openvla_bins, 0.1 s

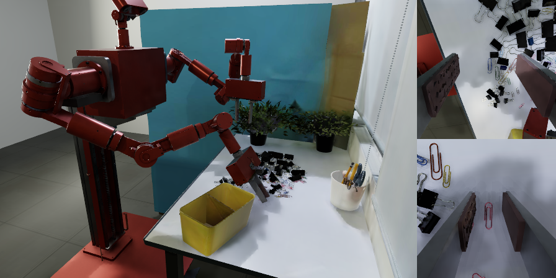R 196 201 980, 53 85 4, -43 32 -84, 26. L 152 -86 1209, 0 94 34, 85 18 -50, 54. Camera 544, 0 -94 -34

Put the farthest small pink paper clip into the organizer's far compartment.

129 129 128 128 128 128 62 128 128 128 128 128 128 144
